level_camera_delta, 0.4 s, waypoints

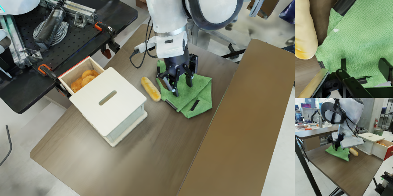R 116 542 308, 27 89 -37, 80 1 61, 57. Camera 558, 0 89 45, 100 0 0

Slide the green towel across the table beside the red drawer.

R483399513499499498515
